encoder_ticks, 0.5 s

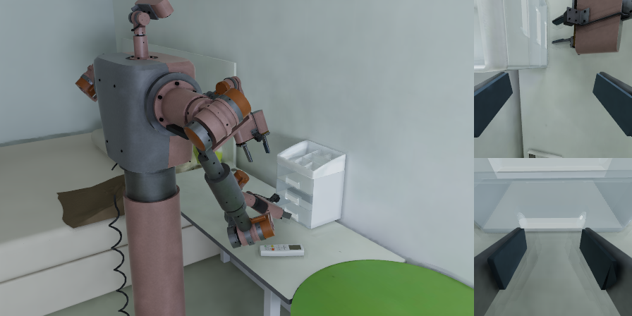R joints 119 -97 -146 -70 -34 63 70, 519 -51 38, 86 -4 -51, -5 -100 -1, 52. L joints -130 -92 146 -102 -31 104 25, 489 70 248, 21 -26 -94, -97 3 -23, 78. Camera -546 -1219 837, 55 76 -34, 81 -59 0
3403,948,392,1250,1666,2764,2842,52,564,998,3708,886,1693,3233,2327,78

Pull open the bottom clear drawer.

3401,946,385,1270,1657,2752,2858,52,567,996,3710,886,1694,3230,2327,78
